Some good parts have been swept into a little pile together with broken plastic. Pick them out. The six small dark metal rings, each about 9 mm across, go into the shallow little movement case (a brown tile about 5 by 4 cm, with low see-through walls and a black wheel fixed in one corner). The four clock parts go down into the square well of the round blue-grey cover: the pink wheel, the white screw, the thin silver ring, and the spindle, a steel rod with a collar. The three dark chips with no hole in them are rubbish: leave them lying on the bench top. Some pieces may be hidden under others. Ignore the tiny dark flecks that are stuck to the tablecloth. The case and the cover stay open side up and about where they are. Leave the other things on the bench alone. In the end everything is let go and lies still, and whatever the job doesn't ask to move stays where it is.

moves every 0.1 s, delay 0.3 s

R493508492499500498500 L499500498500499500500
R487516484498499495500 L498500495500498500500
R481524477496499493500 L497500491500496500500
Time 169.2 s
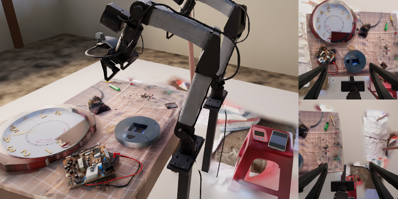C530 R530589578458588523545498589098 L469590454458588521545500589098

R479528476496500492500 L497500488500495500500
R478529477496502491500 L496500485500494500500
R485522485497503493500 L497500489500495500500
R485521485498503494500 L497500487500494500500
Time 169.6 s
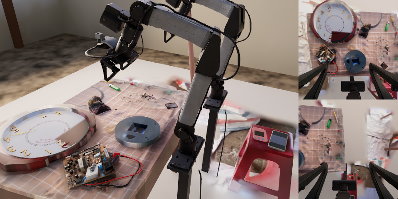C530 R525594572462590519542498591098 L468590453458588520544500590098

R484522482498503493500 L497500484500493500500
R480527477497502492500 L496500479500491500500
R484523482497502493500 L497500483500493500500
R485524483497503493500 L497500482500493500500
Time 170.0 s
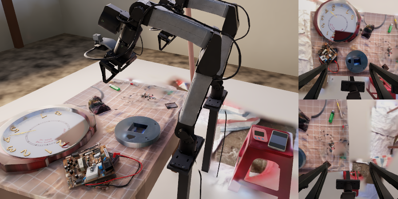C530 R519601565468594515541499591098 L467590449457588518539500592098

R484523481497503492500 L497500480500492500500
R481527477497502491500 L497500476500490500500
R485522481497501492500 L498500482500493500500
R484519482498502494500 L499500482500493500500
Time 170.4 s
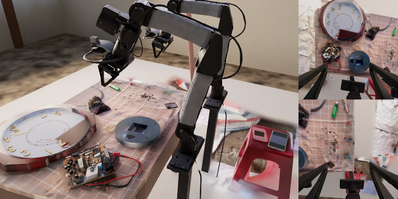C530 R513609558475596512540499592098 L466590443455588514531500595098

R483518481498501494500 L499500480500492500500
R479522476497501493500 L499500475500490500500
R482518480498500494500 L500500481500492500500
R485520482497501494500 L501500481500492500500
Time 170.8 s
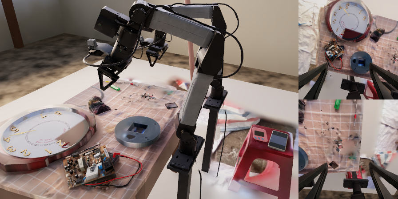C530 R507617551484598508539499592098 L465590437454588510522500598098

R485522483496501494500 L501500480500492500500
R485525482496501494500 L501500478500491500500
R488531483496500493500 L502500481500492500500
R491530486496500494500 L502500485500494500500
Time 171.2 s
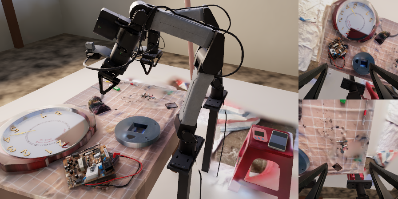C530 R501625545491599506538498592098 L465590430454588505512500599098

R494527490497500495500 L502500487500495500500
R497526492497500495500 L502500489500495500500
R501520493498500496500 L501500493500497500500
R503518494498500496500 L501500495
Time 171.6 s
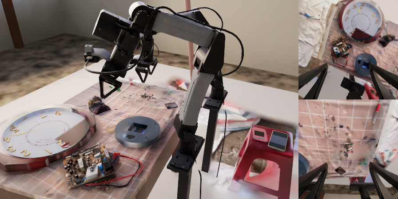C530 R497635541496600503538499593098 L465590424453588502504500600098

R504515495499500497500 L501500495
R504516496499499497500 L501500495500498500500
R505516496499499496500 L501500496
R505515496499499496500 L501500497
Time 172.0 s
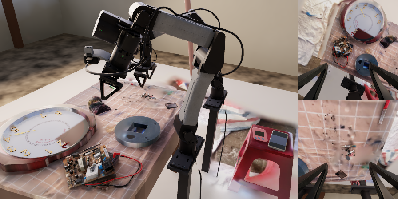C530 R495640540497600501538500592098 L465590422453588500501500600098

R505515496499500496500 L501500497
R506515496499500496500 L501500497501498500500
R506514496499499496500 L501500497
R505510496499499496500 L501500498
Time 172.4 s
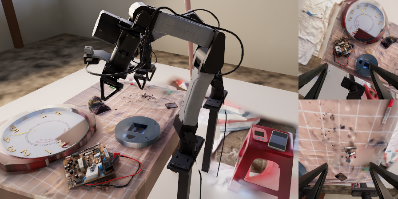C530 R495643540497600501538500592098 L466590421453588500500500600098

R505508496499499496500
R506506496499499496500
R506505496499499496500
R507505496499499496500
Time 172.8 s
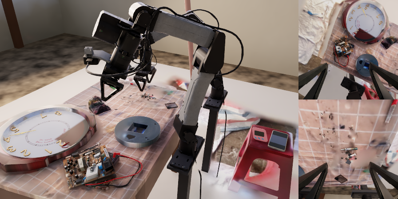C530 R495645540497600501538500592098 L466590421453588499499500600098

R507505497499499496500
R507505497499499496500
R508505496499499496500
R508505497499500495500
R508505497499500495500
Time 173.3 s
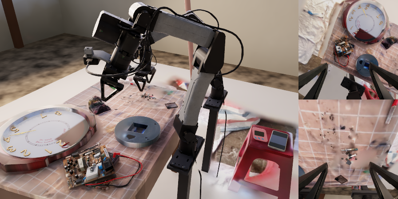C530 R495646539496600501538500592098 L466590420453588499499500600098

R508505497499499496500
R508505497499499496500
R508505497499499495500
R507504497499500496500
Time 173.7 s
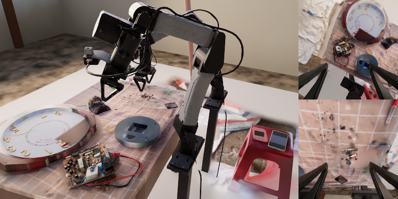C530 R495646539496600501538500592098 L466590420453588499498500600098

R507503497499500496500
R507503497499499496500
R507503497499499496500
R507503497499499496500
R507503497499500496500
R507503497499500496500
R507503497499500496500
R507503497500499496500
R507503497500499496500
R507503497500499496500
R507503498500500496500
R507503498500500496500
R506503499499500496500
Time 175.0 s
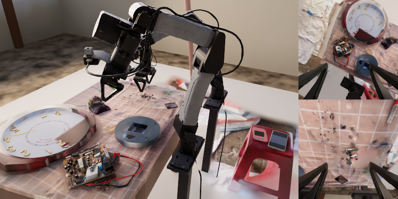C530 R495646539496600501538501593098 L466590420453588500499500600098

R506503499499500496500
R506503499500500496500
R505502500500500497500
R505501500
R505501499
R506502497500492497460
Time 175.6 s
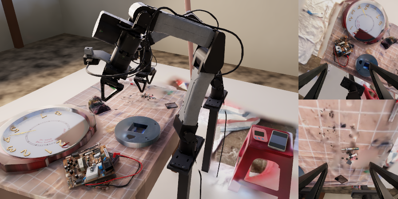C530 R495647539498600501538500593098 L466590420453588500499500600098

R507502495500485497460
R507503492500478497460
R508504492500475497460
R508504492500473498467
R508504493500472498486
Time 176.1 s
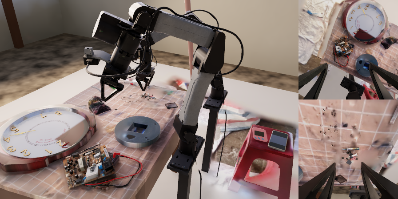C530 R495647538498600501531500595054 L466590420453588500499500600098

R506504493500472499500
R503502494500471500500
R502503494500471501500
R502503495500471501500
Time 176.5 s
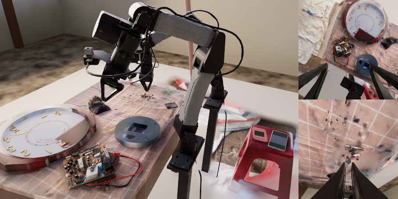C530 R497649536500600500508500600017 L466590420453588500499500600098

R502504496500471501500
R501504496500471501500
R500504497500471501500
R500505498500471501500
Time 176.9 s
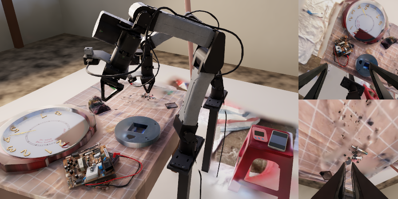C530 R498651534501600500481500598016 L466590420453588500499500600098

R501506498500478500500
R501508498500484500500
R501509498500489500500
R501509499500492499500
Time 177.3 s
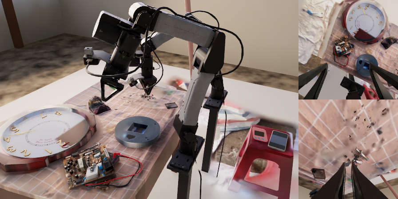C530 R497652533500600500457500590016 L466590420453588500499500600098

R502507499500495499500
R502505499500497499500
R503504499
R503503499
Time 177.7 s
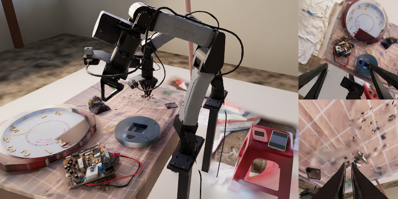C530 R497654533499600500448499586016 L466590420453588500499500600098

R503503499
R503503499
R503503499
R503503500
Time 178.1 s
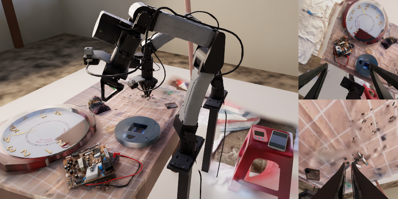C530 R496654533498600500447499585016 L466590420453588500499500600098

R503503499
R503503499
R503502499
R503502500
R503502500
R503502500
R503502500
R503502500
R503502500
R503502500
R503501500
R503501500
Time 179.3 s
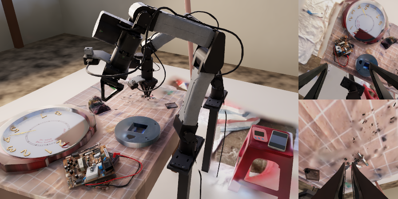C530 R496655533499600500447499585016 L466590420453588500499500600098

R503501500
R502500500
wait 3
R502504497
R503507495
R501511495
R498511497500500501500
R494509499500501503500
R495508500500501503500
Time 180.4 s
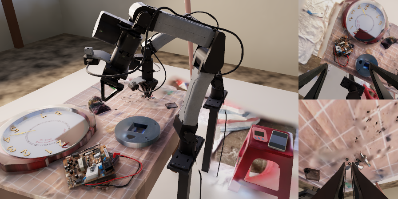C530 R498656532501600500445500584016 L466590420453588500499500600098

R496507500
R497509500
R498509500500501501500
R497506500
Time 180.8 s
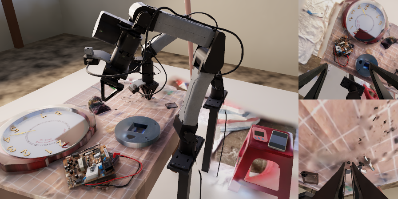C530 R498659532501600500445500583016 L466590420453588500499500600098

R497503500
R497503500
R497503500
R497503500
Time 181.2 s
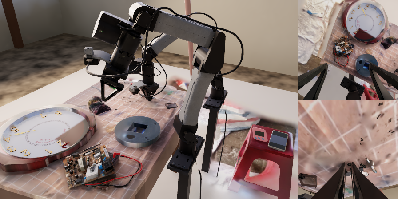C530 R498661532501600500445500583016 L466590420453588500499500600098

R497503500
R497503500
R497503500
R497503500500501501495
R497503500500501501495
R497503499500501501495
R497503499500501501495
R497503499500501501495
R498503500500501501495
R498503500500501501495
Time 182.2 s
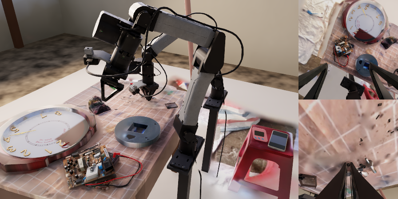C530 R498661532501600500445500583009 L466590420453588500499500600098

R498503500500501501495
R498490500500501501508
R498477500
R502466498500502501500
R504456496500503502500
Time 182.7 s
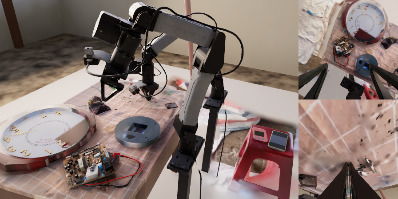C530 R498661532501600500445500583007 L466590420453588500499500600098

R518461491500507502500
R530468486500511503500
R531479487500511502500
R537487487500513501500
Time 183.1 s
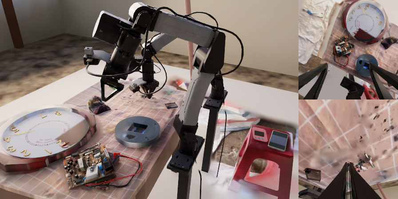C530 R499656531502600501446501584007 L466590420453588500499500600098

R535491487500514502500
R537492485499515503500
R534490483499516505500
R530490484499516505500
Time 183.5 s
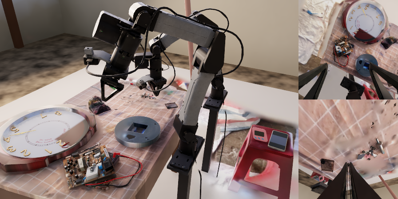C530 R510651526503600501452501588007 L466590420453588500499500600098

R527491485499515505500
R515492490499512505500
R510498492499511504500
R507502493499511504500
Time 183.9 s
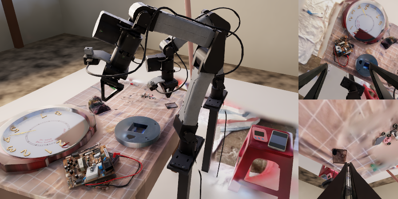C530 R524651521504600501462500593007 L466590420453588500499500600098

R509505492499510504500
R505501493498508505500
R497500494498506506500
R493500496498505506500
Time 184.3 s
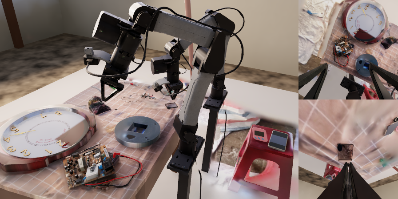C530 R530652518504600502470499595007 L466590420453588500499500600098

R493503496498504505500
R494504497498503504500
R494505497498503504500
R494506497499503503500
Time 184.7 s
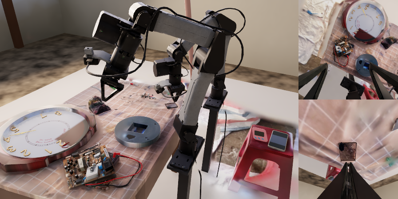C530 R531654517503600502475499597007 L466590420453588500499500600098

R495505497499503502500
R495502497499502502500
R496499498499502503500
R497498498499501503500
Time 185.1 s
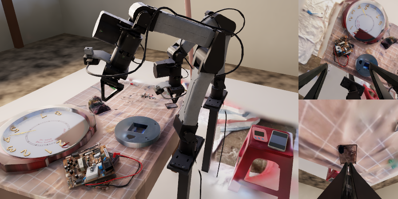C530 R531656517502600501476499597007 L466590420453588500499500600098

R497498498499501502500
R497497498499501502500
R497497499499501502500
R497497499499501502500
